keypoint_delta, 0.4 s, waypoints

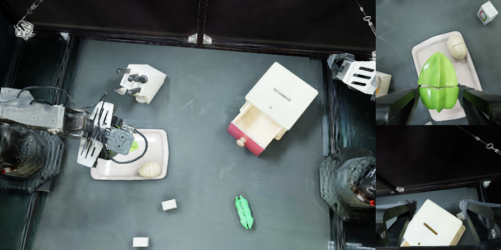R 358 614 348, -16 63 76, 95 30 -5, 63. L -172 777 208, 38 93 3, -30 15 -94, 49. Camera 911, 1 95 31, 100 -1 0

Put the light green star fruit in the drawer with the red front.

R500500500 L573476507488509540524484503
